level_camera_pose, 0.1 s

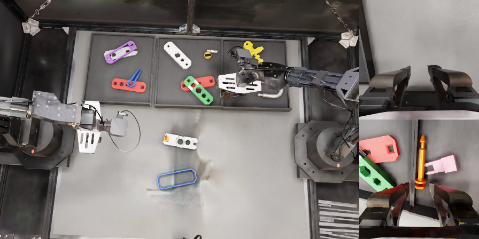R 166 1039 340, -28 96 1, 96 28 3, 31. L -255 960 188, 0 100 0, -5 0 -100, 26. Camera 1061, 0 97 23, 100 0 0
R542760335472596501596528503031 L436740297500600500495500400026

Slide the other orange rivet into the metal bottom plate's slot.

R542760335472596501596528504030
